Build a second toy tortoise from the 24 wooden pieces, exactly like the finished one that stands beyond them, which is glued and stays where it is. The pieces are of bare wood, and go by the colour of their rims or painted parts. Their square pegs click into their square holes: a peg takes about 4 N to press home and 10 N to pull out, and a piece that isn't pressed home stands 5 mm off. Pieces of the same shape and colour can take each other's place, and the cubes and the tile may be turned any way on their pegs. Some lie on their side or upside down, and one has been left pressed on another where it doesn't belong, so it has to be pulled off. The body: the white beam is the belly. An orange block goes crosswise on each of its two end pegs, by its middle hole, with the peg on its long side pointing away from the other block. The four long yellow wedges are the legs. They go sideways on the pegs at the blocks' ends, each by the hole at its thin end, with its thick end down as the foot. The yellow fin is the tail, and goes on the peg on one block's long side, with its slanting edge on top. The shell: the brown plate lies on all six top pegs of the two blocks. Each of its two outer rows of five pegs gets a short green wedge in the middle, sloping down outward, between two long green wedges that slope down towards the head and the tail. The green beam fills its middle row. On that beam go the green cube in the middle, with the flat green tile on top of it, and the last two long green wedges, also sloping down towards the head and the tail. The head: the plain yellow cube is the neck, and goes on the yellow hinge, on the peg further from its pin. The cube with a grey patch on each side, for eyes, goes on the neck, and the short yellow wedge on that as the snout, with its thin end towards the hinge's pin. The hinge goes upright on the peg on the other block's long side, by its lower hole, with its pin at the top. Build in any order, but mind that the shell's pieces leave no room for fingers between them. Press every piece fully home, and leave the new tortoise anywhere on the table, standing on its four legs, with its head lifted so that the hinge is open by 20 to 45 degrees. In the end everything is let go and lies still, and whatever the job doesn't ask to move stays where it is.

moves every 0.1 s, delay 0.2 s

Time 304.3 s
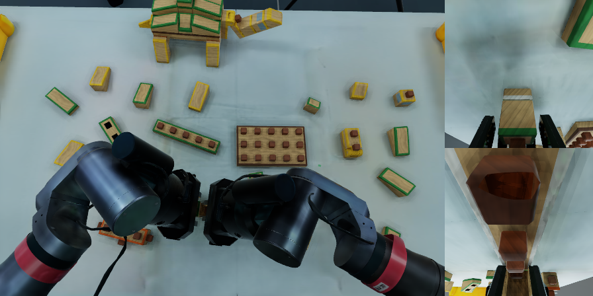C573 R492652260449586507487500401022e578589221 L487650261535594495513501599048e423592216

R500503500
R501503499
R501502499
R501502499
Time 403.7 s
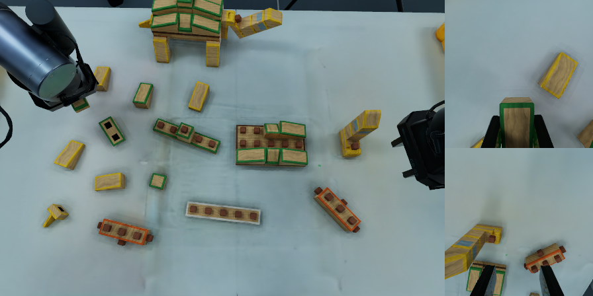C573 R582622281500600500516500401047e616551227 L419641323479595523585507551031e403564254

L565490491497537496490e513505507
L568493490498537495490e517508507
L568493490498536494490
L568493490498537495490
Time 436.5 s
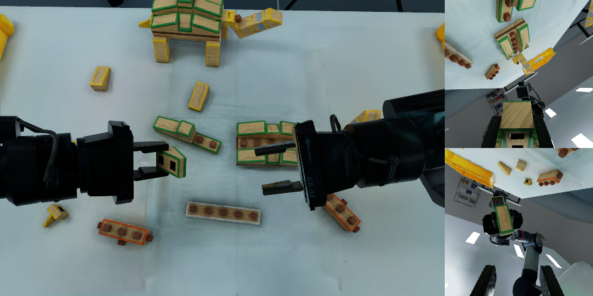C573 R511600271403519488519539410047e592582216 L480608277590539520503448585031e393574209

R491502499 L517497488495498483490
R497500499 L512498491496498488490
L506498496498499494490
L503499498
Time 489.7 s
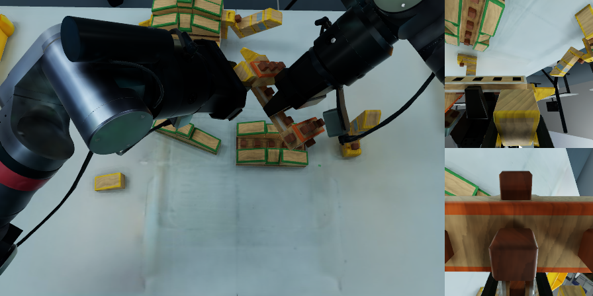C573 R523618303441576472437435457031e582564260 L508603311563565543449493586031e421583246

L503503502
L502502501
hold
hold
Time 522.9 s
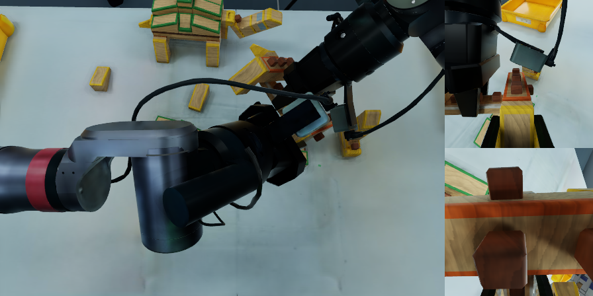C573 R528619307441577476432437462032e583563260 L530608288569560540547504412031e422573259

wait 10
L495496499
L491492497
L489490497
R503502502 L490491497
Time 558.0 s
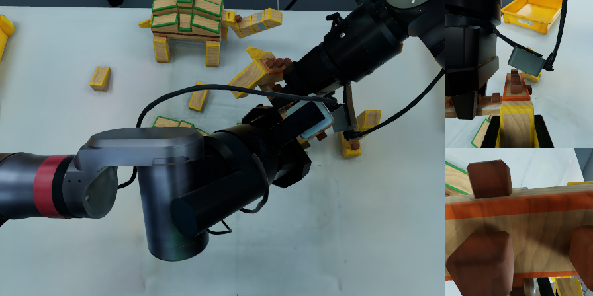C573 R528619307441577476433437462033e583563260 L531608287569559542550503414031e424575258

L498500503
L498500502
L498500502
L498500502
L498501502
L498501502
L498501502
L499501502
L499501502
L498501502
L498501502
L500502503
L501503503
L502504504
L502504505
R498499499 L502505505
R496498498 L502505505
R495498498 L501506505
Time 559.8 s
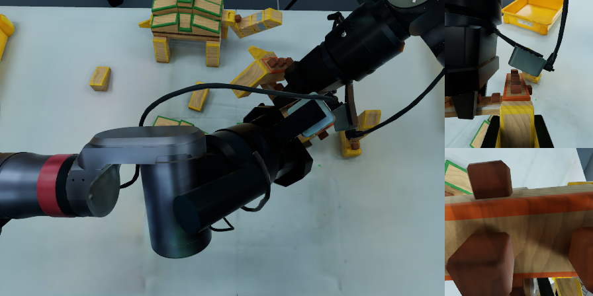C573 R528620307442578476432438462033e583563261 L532608288569559542550503414031e424575258

R494497497 L501506506
R494497497 L500505505
R493496497 L499505505
R493496497 L493500502
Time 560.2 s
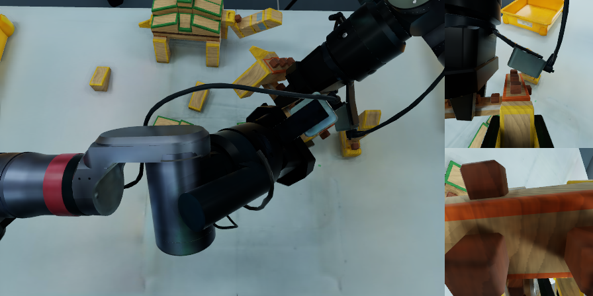C573 R529620307443579477431438462034e583563261 L533609288570559542550502413031e425575258

R493496497 L489495499
R494497497 L490496499
R499499499 L496499501
L498500502
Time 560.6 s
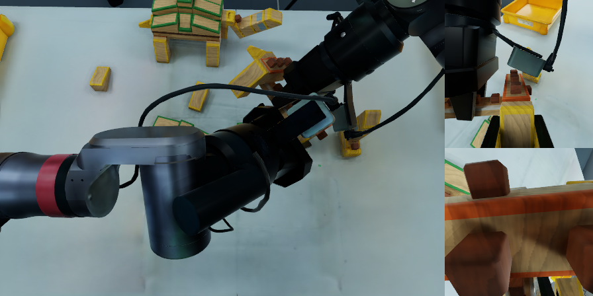C573 R528619307441577476433437462033e583563261 L531608288569559542550503414031e424575258

L499501502
L499501502
L499501502
L499501502
L499501502
L499501502
L499501502
L499501502
L499501502
L499501502
L500502503
L501503503
L502504504
L502504504
R498499499 L502505505
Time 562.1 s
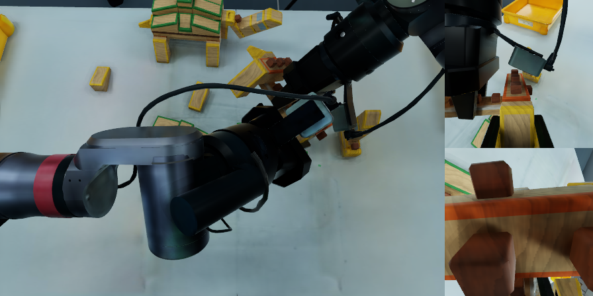C573 R528619307442578476432437462033e583563261 L532608288569559542550503414031e424575258

R497499498 L501505505
R496498498 L501505505
R495498498 L501506505
R494497498 L501506506
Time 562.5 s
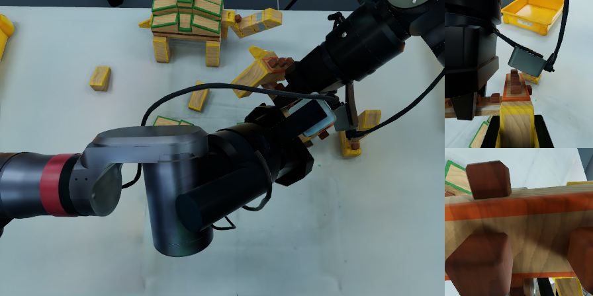C573 R529620307442578477432438462033e583563261 L533608288569559542550502414031e425575258

R494496497 L501507506
R493496497 L500506506
R492496497 L499505506
R492496496 L492499502
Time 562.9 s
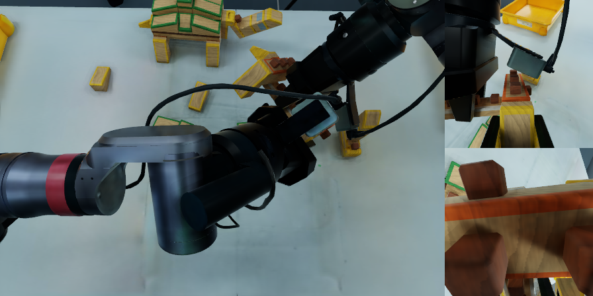C573 R530620308443579477431439462034e583563260 L534609288570558542550502413031e425576258

R492496496 L486494498
R494497497 L489495499
L495498501
L498500502
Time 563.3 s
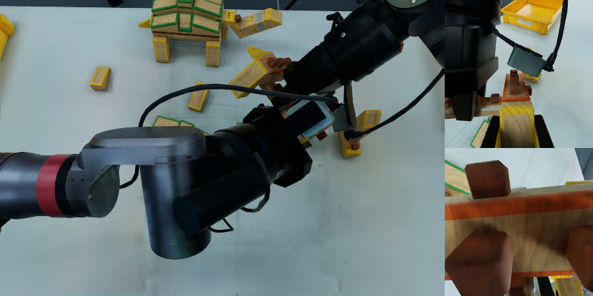C573 R528619307441577476433437462033e583563261 L531608288569559542550503414031e424575258

L499500502
L499500502
L499500502
L499501502
L499501502
L499500502
L499500502
L499501502
L499501502
L499500502
L499501502501498501490
L499501502502497501490
L500501501502497501490
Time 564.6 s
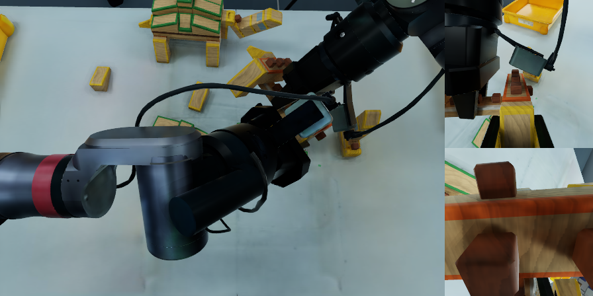C573 R527619307441577476433437462033e583563261 L531608288569559542550503414031e423575258

L500502501502497502490
L501502502502497502490
L501502502502498501490
L501503502
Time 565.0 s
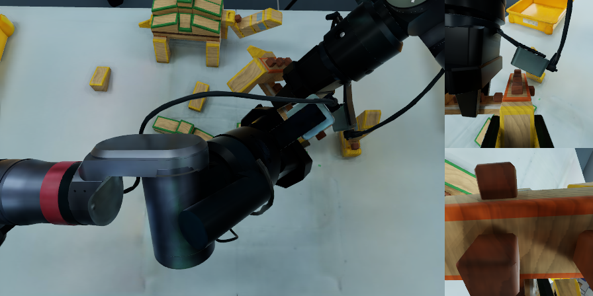C573 R528619307441578476432437461032e583563261 L531608288566559547554506416031e425577257

R498499498 L501503502501499501490
R498499498 L500502502
R497499498 L499502502499500500490
R497498498 L498501501498502499490
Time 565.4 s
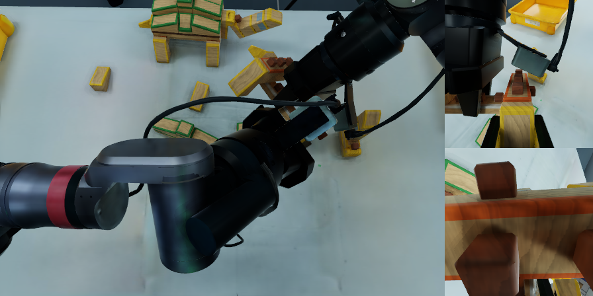C573 R528619307442578477432438461032e583563261 L532608288565558548555508417031e426577256

R497498499 L497500501498503499490
R497498499 L497499500
R498498499 L497498500499502500490
R499499499 L498499500
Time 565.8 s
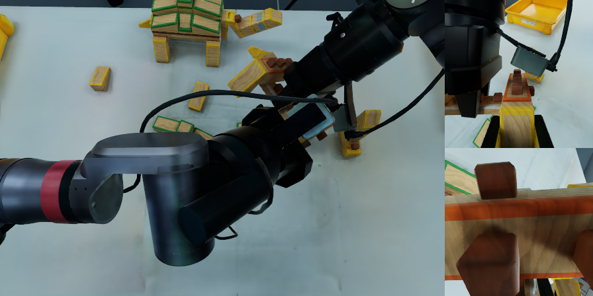C573 R528619307442578476432437462032e583563261 L531608288567559545553505415031e425576257

R499499500 L498499501
hold
hold
hold
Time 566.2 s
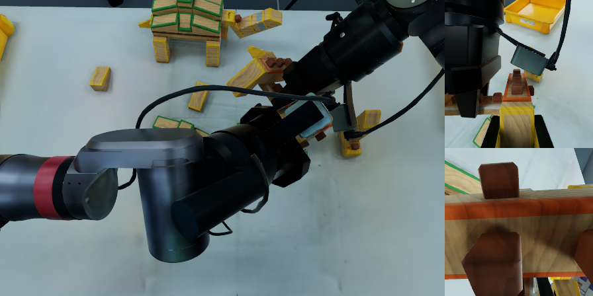C573 R528619307441577476433437462032e583563261 L531608288568559543551504414031e424575258

hold
L500501503
L500501505501499500490
L500501507
L500502508501498501490
R499500498 L500502508
R498499498 L500502509
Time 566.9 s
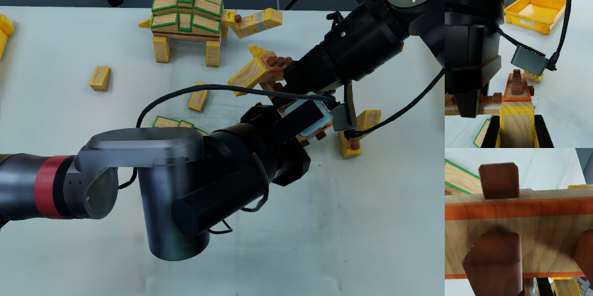C573 R528619307442578477432437461032e583563261 L531608288568559544551504414031e424575258

R497499497 L499502509501497502490
R497499497 L499502508501497503490
R496499496 L499502507502498500490
R497499496 L498502507503500497490
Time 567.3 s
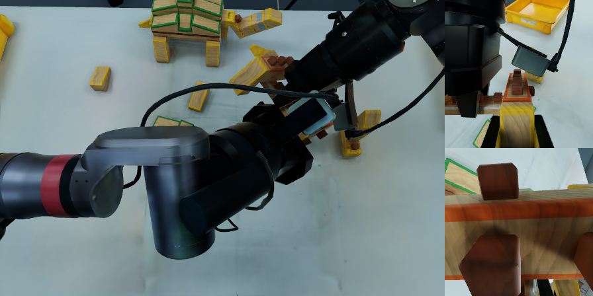C573 R528619308442578477432438461032e583563261 L532608289567560544552504415031e425575258

R497499496 L497502507501501498490
R496499496 L496502506499501501490
R496499496 L496502506500499503490
R496499496 L497502506501498503490
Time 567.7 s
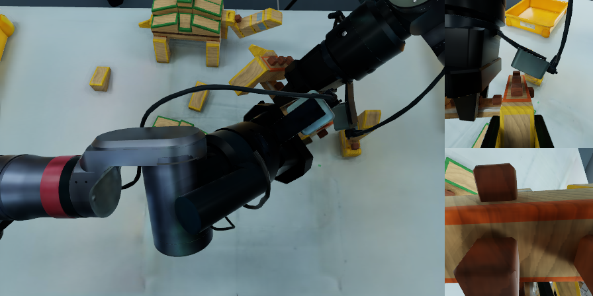C573 R528619308442578478432438461032e583563261 L532608289569557544551504414031e424576257

R497499495 L497502506501498502490
R497499495 L497502506
R497499496 L497502505
R497499496 L497502505
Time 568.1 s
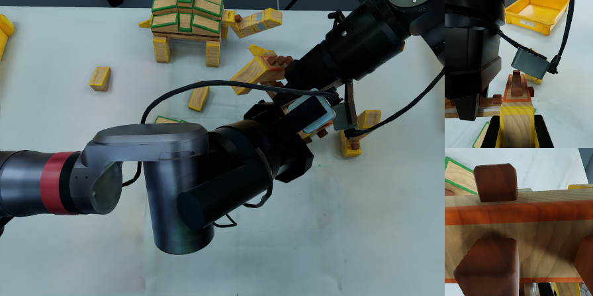C573 R528619308442578478432438462032e583563261 L532608289568559543551504414031e425575258

R497499495 L497502506
R497499495 L497502505
R497499495 L497502505
R497499495 L497502505
R497499495 L497502505
R497499495 L497502505
R497499495 L497502505
R497499495 L497502505
R497499495 L497502505
R497499495 L496501502500499500490
R497499496 L495499499500500500490
R497499496 L495498498499501499490
R498500497 L496498498
L498499499
hold
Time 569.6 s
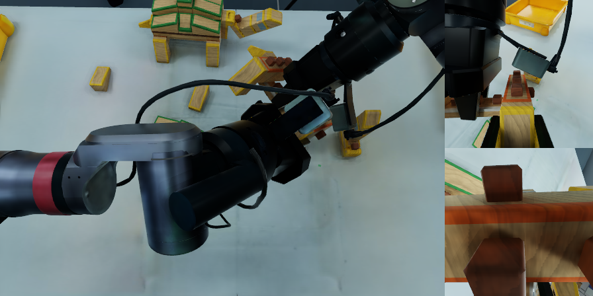C573 R528619307441577476433437462032e583563261 L531607289569558542551502414031e423575258

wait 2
L500500500500500500517
L500500500500500500517
L500500500500500500515
R501500503 L501500498
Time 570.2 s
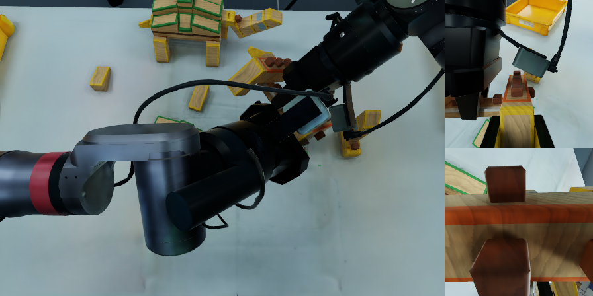C573 R527619306441577475433437462032e583563261 L531607289569558542551502414038e423574258

R501500503 L501500498
R501500502 L501500498
hold
L494494494
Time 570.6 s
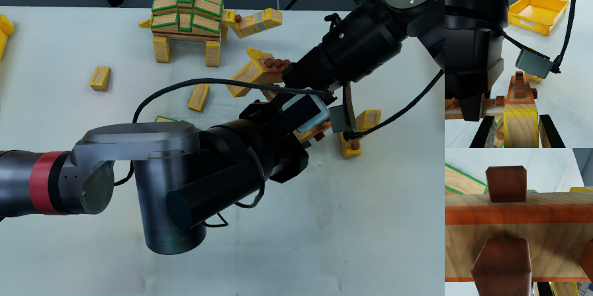C573 R527619306441577475433436462032e583563261 L530607289569558543551503414047e423574258

L487488490
L474489496498497501500
L465491503495494502500
L454498517492489504500
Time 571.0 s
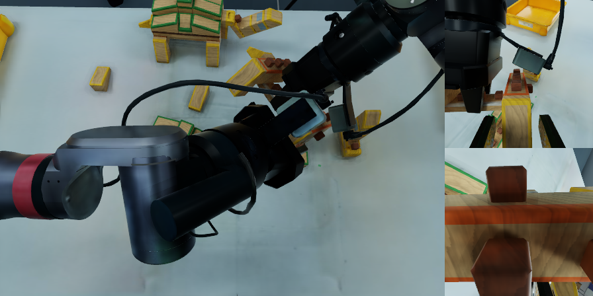C573 R527619306441577476433437462032e583563261 L527604287569559542551502414047e419573258

L447504527490486505500
L443511531490485505500
L442514531491485505500e473486488
L442519531492485505500e476490486
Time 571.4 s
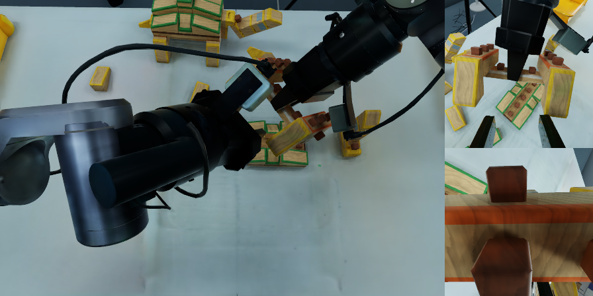C573 R527619306441577476433437462032e583563261 L508605294559568544563495423047e408566257

L443521530493485504500
L444523529493485504500
L444523530493485504500
L444523530494486504500
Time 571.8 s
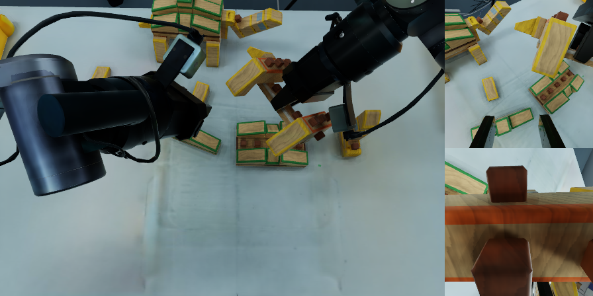C573 R527619306441577476433437462032e583563261 L489611304547575546576492436047e399561253

L443522529494486505500
L444523528493485505500
L445522529494485504500e500502498
L446523530495485504500e504506500
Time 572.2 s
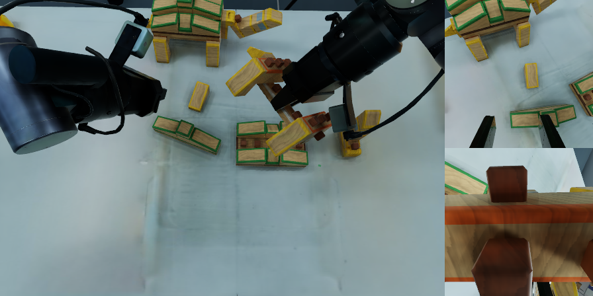C573 R527619306441577476433437462032e583563261 L464622318531583546589492456047e394557251

L448528527494484504500
L453529525495485504500
L457528524497485504500
L465526518497488503500
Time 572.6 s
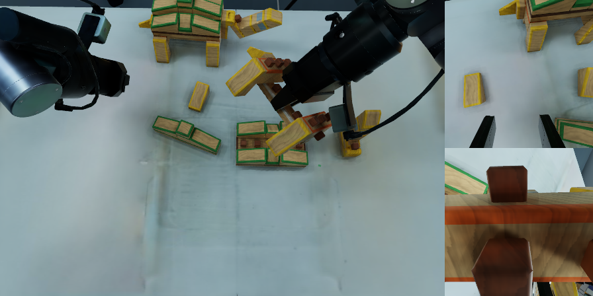C573 R527619306441577476433437462032e583563261 L442632330515588544597495477047e396558252

L472522515497490502500
L482515511498493502500
L488510508499495501500
L495505504
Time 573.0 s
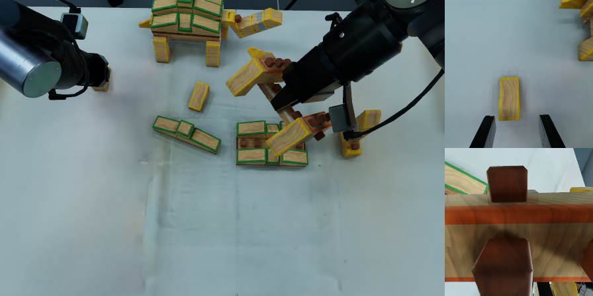C573 R527619306441577476433437462032e583563261 L428641337504590543600499493047e401561255

L499502501
L502500500
hold
hold
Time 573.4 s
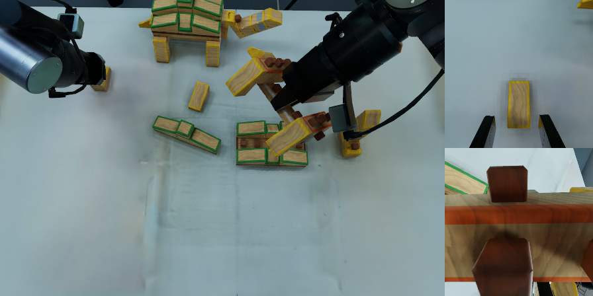C573 R527619306441577476433437462032e583563261 L425643339502591542600500496047e403562256

L502508503
L503517505500502500500
L503523505
L501525504
L501520503
L501516502
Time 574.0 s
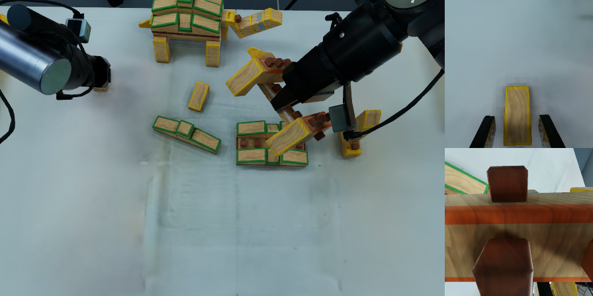C573 R527619306441577476433437462032e583563261 L426650341503591542600500494047e408565258

L501508502
L501503500
hold
hold
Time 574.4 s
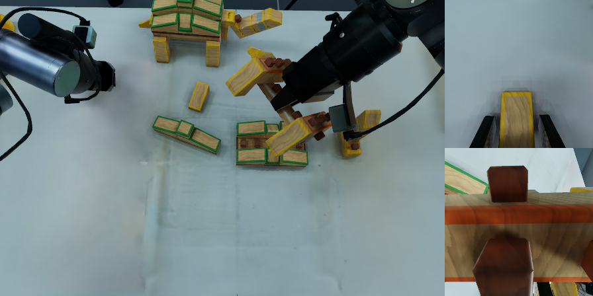C573 R527619306441577476433437462032e583563261 L426655342503591542600500495047e413567260

hold
L500500500500500500460
L500500500500500500460
L500500500500500500466
L500500500500500500469
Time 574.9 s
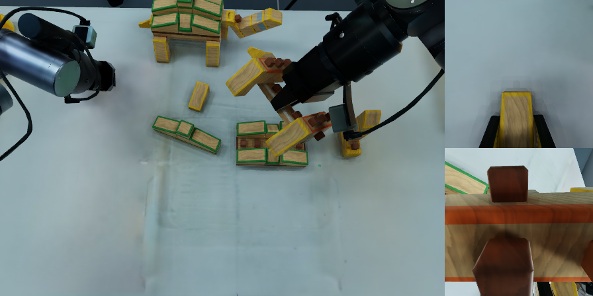C573 R527619306441577476433437462032e583563261 L426655342503591542600500495032e413567260

L500500500500500500469
L500500500500500500469
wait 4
R497497497503496503490 L500490500
R493495494506491506490 L500480500
R486491488511483510490 L502469494499504498490
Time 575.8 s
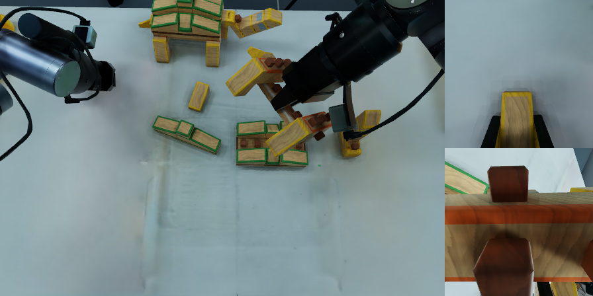C573 R527619306441577476434437460032e583563260 L427654342503591542600499495031e412566259

R482488484515477514490 L506464488498507496490
R478488479518474517490 L513458477496514491490
R476489477520472518490 L520454468493519488490
R473491475521473519490 L520453463494520487490
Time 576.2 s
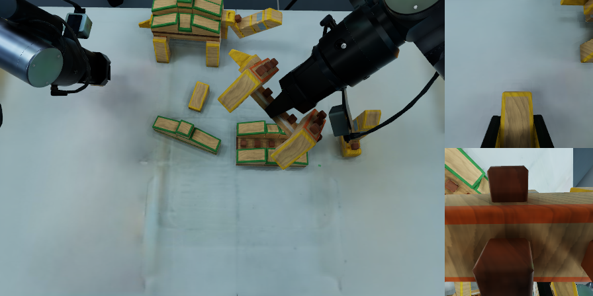C573 R522615302436572474458438433032e584565258 L430642338511592539599493486031e403561257

R471492475521475520490 L523454462496520486490
R471494473522476521490 L524458459496519485490
R471494473522476521490 L526459458497519484490e482491479
R471494472522476521490 L526460457498519484490e485495479
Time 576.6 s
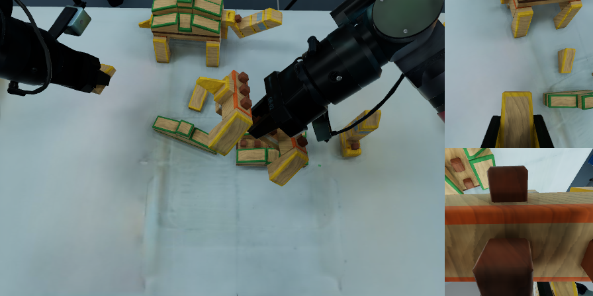C573 R511612292429563469504460408032e584570254 L441623322540589523587472459031e391552250

R470494473522476521490 L527461457498518484490
R472496474523477521490 L527461457498518484490
R472498474523478522490 L527461456498518484490
R475501476522480522490 L528463455499519483490
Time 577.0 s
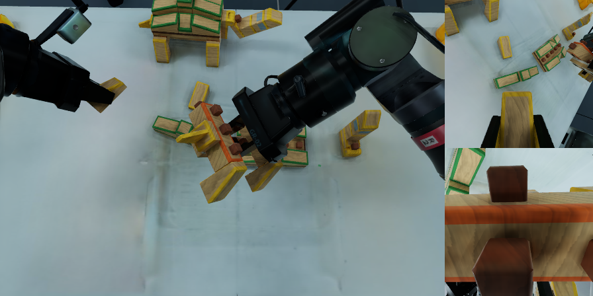C573 R500610282424553463544501410032e580576249 L453606304564577505563452440031e385549243

R477502478522482521490 L529464455500520481490
R481503482518486518490 L530469455500520477490
R484503485515488515490 L531474455501519474490e510532488
R489503490510492510490 L527489462500513481490e511532488
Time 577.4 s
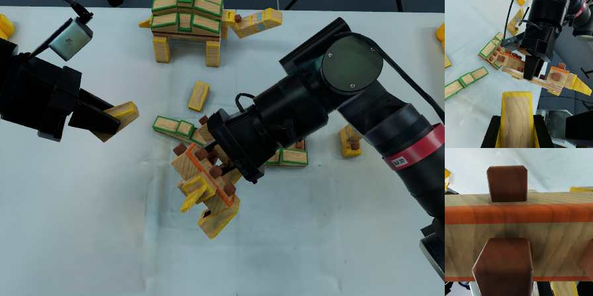C573 R491611274420544458560544433032e575580246 L465591285580557483529438427031e384550239

R492501492506495507490 L524500470500508488490
R496501495503497504490 L517506481500504494490
R497500497 L512509488
R498499499 L506506495
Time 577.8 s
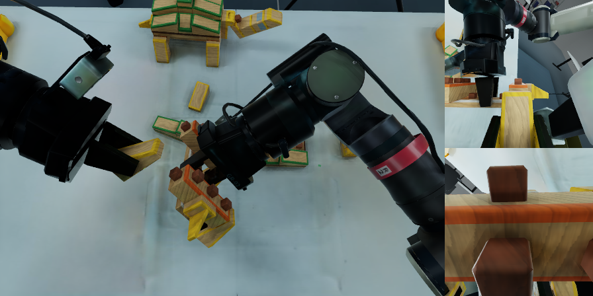C573 R487612270420539456559561447032e573582244 L475587271588537469500435424031e387560235

R498498498 L502503497
R499498499
R499498499
hold
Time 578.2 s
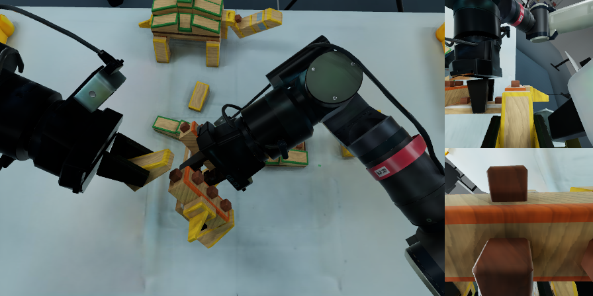C573 R487612270419539455559561447032e572582244 L477589269588536468499435424031e388562234

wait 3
L503501499501499501490
L506503498502498501490
L505504496
L503504497
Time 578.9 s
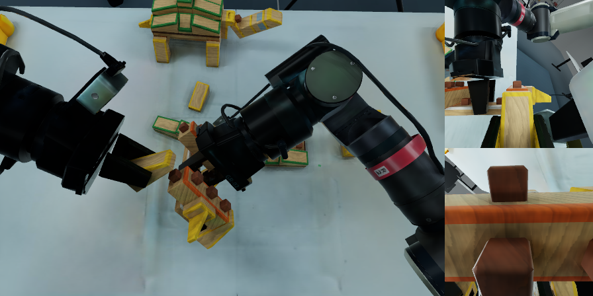C573 R487612270420539455559562448032e572582244 L478589269588537470500436423031e388562234

L502503498
L502502498
L502502497
L503503497
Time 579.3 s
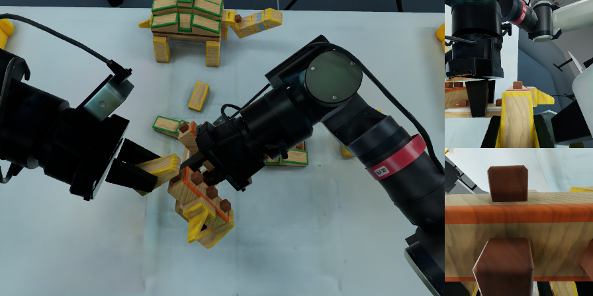C573 R487612270420539455559562448032e572582244 L479591268588537471501436423031e388563233

L502502499
hold
hold
hold
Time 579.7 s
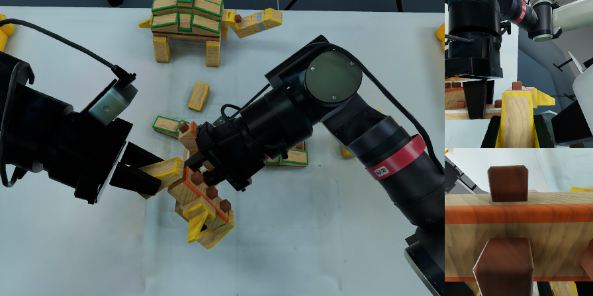C573 R487612270420539455559562448032e572582244 L480591267588537470501436423031e388563232

L501502499
L503503498
L504505497501500501490
L505507496
L505509495501499501490
R498498500 L505510495502499501490
R496496500 L504509494
